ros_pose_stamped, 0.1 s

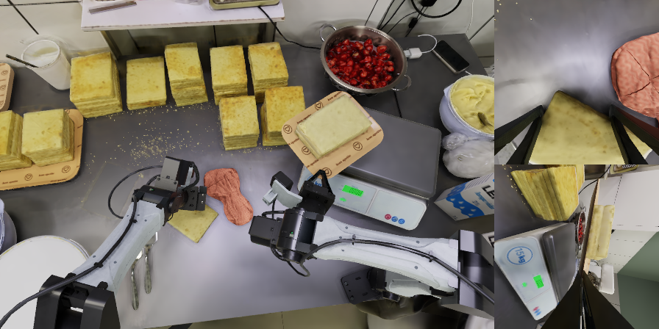R 276 -226 217, 73 -63 -28, 23 -16 96, 2. L 392 104 15, 29 -12 -95, -40 -92 -1, 94. Camera 142 4 798, 34 -13 -93, -31 -95 1
right_pose: {position: {x: 0.2764, y: -0.2260, z: 0.2171}, orientation: {x: 0.721, y: 0.344, z: 0.241, w: 0.551}}
right_gripper: {position: 0.0018}
left_pose: {position: {x: 0.3924, y: 0.1036, z: 0.0147}, orientation: {x: 0.967, y: -0.201, z: 0.155, w: 0.029}}
left_gripper: {position: 0.0936}

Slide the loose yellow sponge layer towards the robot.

right_pose: {position: {x: 0.2836, y: -0.2868, z: 0.1998}, orientation: {x: 0.762, y: 0.259, z: 0.199, w: 0.559}}
right_gripper: {position: 0.0000}
left_pose: {position: {x: 0.3456, y: 0.0962, z: 0.0236}, orientation: {x: 0.968, y: -0.190, z: 0.159, w: 0.030}}
left_gripper: {position: 0.0930}
